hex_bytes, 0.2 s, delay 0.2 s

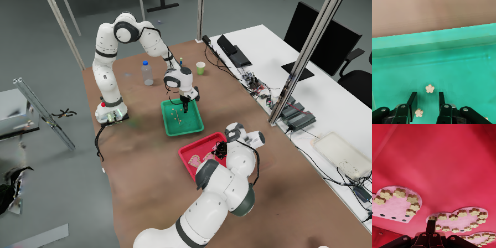R 173 1173 672, -62 76 18, -27 1 -96, 0. L -8 1175 1034, -1 100 -1, 10 -1 -99, 34. Camera 1196, 0 79 61, 100 0 0

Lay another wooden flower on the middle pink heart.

800800800800800800FEA80A7FE7FD8008008009EA
